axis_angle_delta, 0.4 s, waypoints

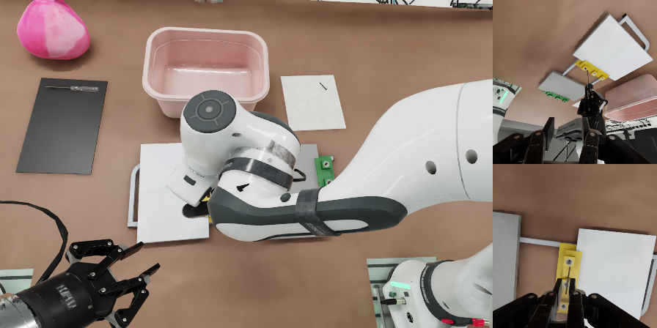R 231 -9 136, -1 -1 -100, -14 99 -1, 10. L 65 97 318, 46 -58 -67, 78 62 0, 38. Camera 10 -9 859, 37 -11 -92, -4 -99 10

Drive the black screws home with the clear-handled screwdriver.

right position: -1.1 -0.4 1.6; rotation: 0.01 -0.03 1.00 28.7; gripper: 0.0
left position: 0.0 0.0 0.0; gripper: 3.8
